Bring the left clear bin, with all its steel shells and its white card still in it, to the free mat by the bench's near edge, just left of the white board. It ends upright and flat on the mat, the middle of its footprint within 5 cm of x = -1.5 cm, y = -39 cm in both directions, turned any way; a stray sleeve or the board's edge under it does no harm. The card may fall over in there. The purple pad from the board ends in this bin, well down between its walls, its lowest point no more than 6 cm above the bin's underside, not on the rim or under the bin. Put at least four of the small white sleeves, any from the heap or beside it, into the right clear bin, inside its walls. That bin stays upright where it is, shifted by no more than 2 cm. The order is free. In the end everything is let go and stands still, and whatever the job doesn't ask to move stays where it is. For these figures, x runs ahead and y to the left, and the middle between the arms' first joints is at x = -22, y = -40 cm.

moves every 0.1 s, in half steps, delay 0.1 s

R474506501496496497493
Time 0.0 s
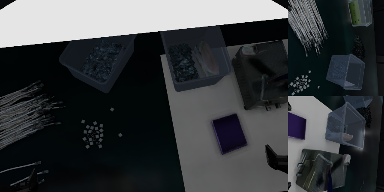C572 R587689285471558576593499536107e592630163 L424687269512555582599501485106e448632148

R445512503493492495493
R404512508491486495481e543504524
R382516511489484494485e549514539
R366518507487478492476
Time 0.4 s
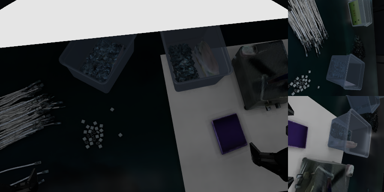C572 R572693285469565569591498542089e595632167 L424687269512555582599501485106e448632148

R365516511489480492483
R365514515491480495477
R365516517489482494484
R367518517489482492479
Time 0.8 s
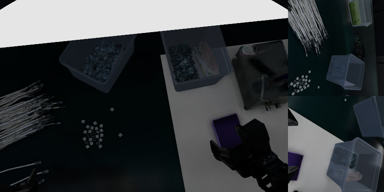C572 R547699285466574558585497553063e596641181 L424687269512555582599501485106e448632148

R366518519491482495486e463560600
R366524519491482495481e451554600
R368526519491482495488
R369528517493484495485
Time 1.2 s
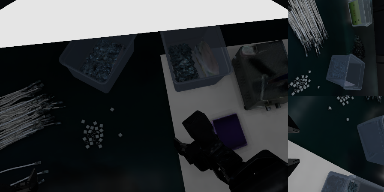C572 R522705287464581546578498563041e586651198 L424687269512555582599501485106e448632148

R371532517493486495490
R373540514491488495489
R377542514493488495493
R394540512495490495494e432502570
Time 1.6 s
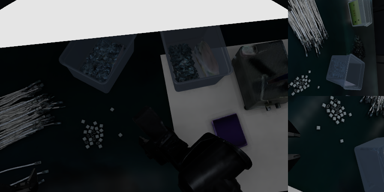C572 R498714289464585538572500570028e571656213 L424687269512555582599501485106e448632148

R408538510495492495500e445496565
R452522512498494498500
R481502508
hold
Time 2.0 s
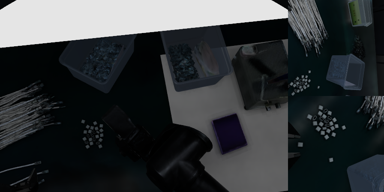C572 R486719290464586535569500572025e562656221 L424687269512555582599501485106e448632148

hold
hold
R485522508
R469542518
R476544515
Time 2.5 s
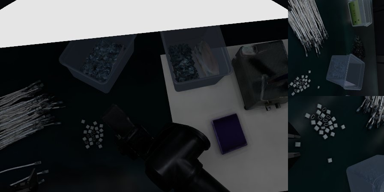C572 R483723291463586534569501572025e562656223 L424687269512555582599501485106e448632148

R492538513
R497524504e509496527
R498512500e514496528
R505506507
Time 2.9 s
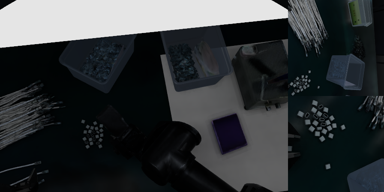C572 R481728292463586535569501572025e562655228 L424687269512555582599501485106e448632148

R506506503
R506504501
R506504499
R506506499
R506506499
R504504499
R504504499
R508506499499502496475
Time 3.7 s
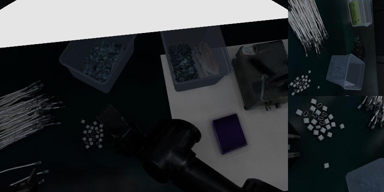C572 R481728293463586535569500572025e563655230 L424687269512555582599501485106e448632148

R510506497499502496475
R507506495498502498485
R504500497498502500493e507500507
R504500497498500498493e507498509
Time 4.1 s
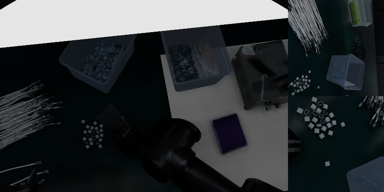C572 R482727293465587535570500571008e563655230 L424687269512555582599501485106e448632148

R504500499500498498493
hold
hold
hold
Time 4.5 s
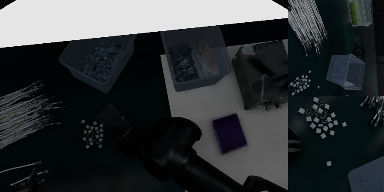C572 R482728293465587534570500572008e564654232 L424687269512555582599501485106e448632148

hold
R505468507500498500493
R510434513500494498493
R526406546500484498493
R543396572501474496493
R560394597503470492493e565446634
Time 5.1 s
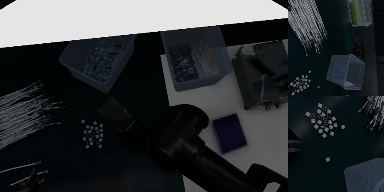C572 R489714297465590527561500580008e569651241 L424687269512555582599501485106e448632148

R560392597503468490493e568426642
R573400608506466489493
R573406608505464491493
R582426614506462487493
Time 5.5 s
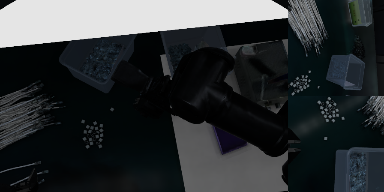C572 R501696312464592515538500592008e582635265 L424687269512555582599501485106e448632148

R589440619506462485493
R597464622504460484493
R597480622502460484493
R593520609502462484493
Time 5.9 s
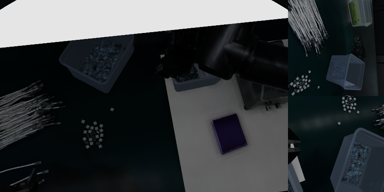C572 R518690333468595504509499600008e590615280 L424687269512555582599501485106e448632148

R582552597502462484493
R558594562498468486492
R531616538497476490492
R509608509497484494492
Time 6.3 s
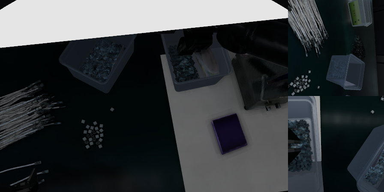C572 R531706349476597498484498599008e582612283 L424687269512555582599501485106e448632148

R501588496497492496492
R495546495498496500514
R493516495500500500513
R494500499500500500511
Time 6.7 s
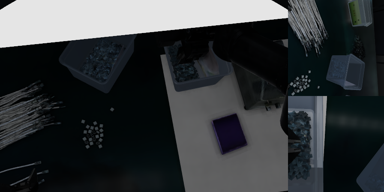C572 R531717348478597496481500598017e569619281 L424687269512555582599501485106e448632148

R494496499
R494496501
R492496501
R496498501
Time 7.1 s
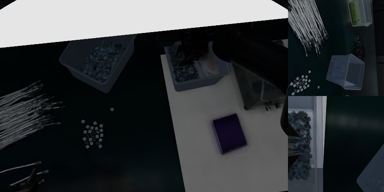C572 R531717348478597496481500598020e569619281 L424687269512555582599501485106e448632148

hold
hold
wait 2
R498462500500504502500
R498426498501508504500
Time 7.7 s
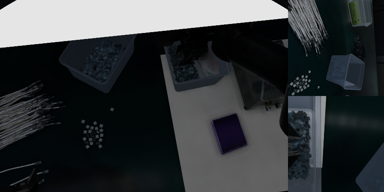C572 R531715347478597495483501598020e573616282 L424687269512555582599501485106e448632148

R489386494503516508500
R480368485505524511500
R447390459506532517500
R427422438506538519500
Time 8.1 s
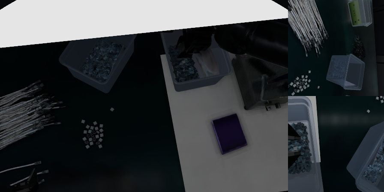C572 R526692345471596504502497600020e588612282 L424687269512555582599501485106e448632148

R406480415502538518500
R397520412502538518500e471598456
R393556409498534518505e445618442
R389576411496530518505
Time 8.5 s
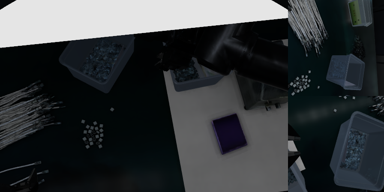C572 R508692331463591518530494595021e586622275 L424687269512555582599501485106e448632148

R396590420494526513500
R401596426494524513500
R408596435496524512500
R410596436497524510500
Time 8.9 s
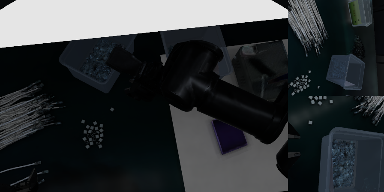C572 R488709320460588525548496588024e572639263 L424687269512555582599501485106e448632148

R430574447497518508500
R449554457495512505500
R478528483498506502500
R493510491e498498502
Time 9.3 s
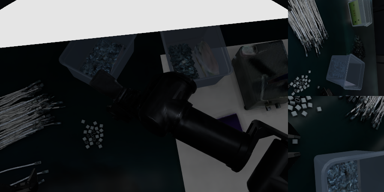C572 R477720312459587528556500583024e562645255 L424687269512555582599501485106e448632148

hold
R506502503
hold
hold
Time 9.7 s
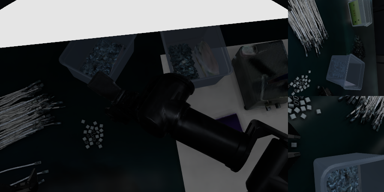C572 R477720312459587528556500583024e562645256 L424687269512555582599501485106e448632148

hold
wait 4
R490516503
R483532506
R486534502
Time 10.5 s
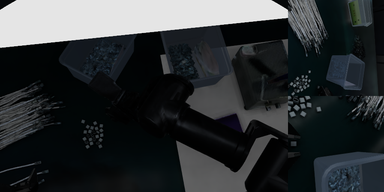C572 R476724313459587528556500583024e561644256 L424687269512555582599501485106e448632148

R492528501
R498516500
R498508500e502492514
R498504500500500500476e506490517
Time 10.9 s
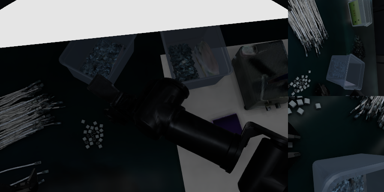C572 R474727313458586528556501583024e558644256 L424687269512555582599501485106e448632148

R505504505500500498476
R504504499500500500485
R503504496500500500492
R503504496498500498492
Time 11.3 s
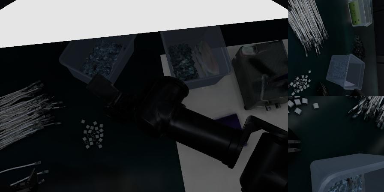C572 R474727314458586529556500583008e558643258 L424687269512555582599501485106e448632148

R503504496498500498492
R503504496
R503504496
R503504496
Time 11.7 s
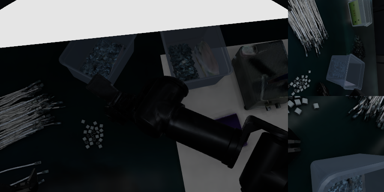C572 R474727314458586528556500583008e559642258 L424687269512555582599501485106e448632148

R503504496
R508476499
R514446504
R533416528502496502492
R552406547502494502492
R572404564502494500492
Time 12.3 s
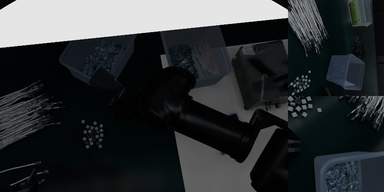C572 R482715316459588525554501584008e567641262 L424687269512555582599501485106e448632148

R572404564
R578410567504496499493
R582418567504494499493
R589430572502494498493
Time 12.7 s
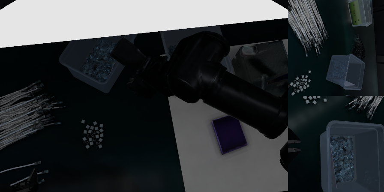C572 R497699327458588523550501586008e580633269 L424687269512555582599501485106e448632148

R595442575502494498493
R601462578502494498493
R605478578503492496493
R605514574503494494493
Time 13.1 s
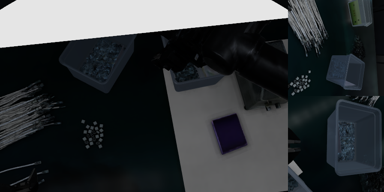C572 R516692340457588520545502589008e591623274 L424687269512555582599501485106e448632148

R596540571503494496493
R572580548501496496493
R552602533501496496493
R521602509
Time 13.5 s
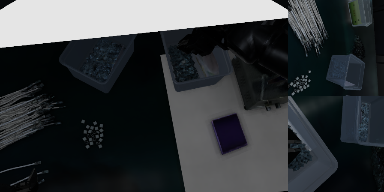C572 R531705352458588520541499591008e592621276 L424687269512555582599501485106e448632148

R508590499
R499548496498500500514
R497516494498500500513
R494498499500498500510
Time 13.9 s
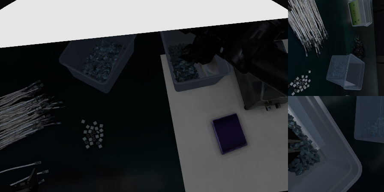C572 R533716352459589519541500591017e586625275 L424687269512555582599501485106e448632148

R496498501
R494496501
R496496501
R496498501
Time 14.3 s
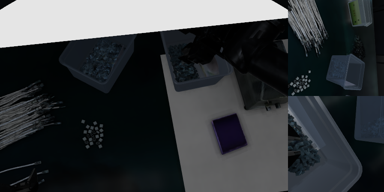C572 R533716352459589518541500591019e586624275 L424687269512555582599501485106e448632148

hold
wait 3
R498462500502504502500
R498426498503508504500
R485390488509516507500
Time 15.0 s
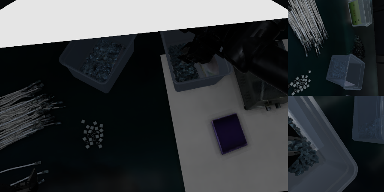C572 R532709351458589520543500590019e590624274 L424687269512555582599501485106e448632148

R477376477511522509500
R445398442512524514500
R430430420512528516500
R411478394508526517500e483598415
